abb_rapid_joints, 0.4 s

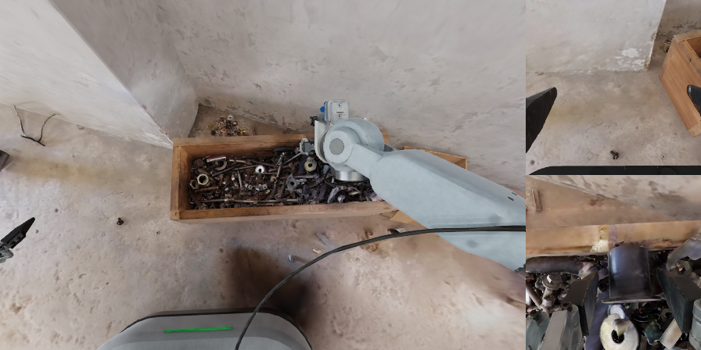R joints -8 28 -57 96 109 -28 38, 493 -319 207, 37 0 -93, 1 -100 0, 51. L joints 116 -75 -72 -137 -20 32 38, 308 324 398, 80 -22 -56, -27 -96 0, 101. Camera 227 -158 868, 27 -1 -96, -5 -100 0
T_ROB_R: MoveAbsJ [-7.9,28.0,-57.4,95.9,109.1,-28.2,37.8], vmax, fine, tool0;
T_ROB_R: g_MoveTo 50.8;
T_ROB_L: MoveAbsJ [115.7,-75.3,-71.8,-136.6,-20.2,32.2,37.6], vmax, fine, tool0;
T_ROB_L: g_MoveTo 101.4;

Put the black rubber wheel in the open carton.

T_ROB_R: MoveAbsJ [-5.5,28.3,-60.9,95.2,109.8,-27.0,36.9], vmax, fine, tool0;
T_ROB_R: g_MoveTo 0.0;
